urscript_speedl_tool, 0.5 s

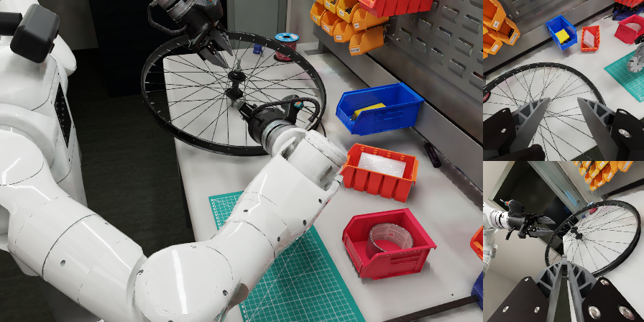R 18 468 801, -31 18 93, 71 69 10, 8. L -40 422 996, 61 79 2, -24 20 -95, 47. Camera 653, 0 60 80, 100 0 0

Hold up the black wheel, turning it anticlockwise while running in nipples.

speedl(in_tool([-0.015, -0.036, 0.055, 0.15, -0.13, -0.32]), a=5) # right
rq_move(255) # right
speedl(in_tool([-0.066, -0.099, -0.027, 0.16, -0.16, -0.25]), a=5) # left
rq_move(103) # left
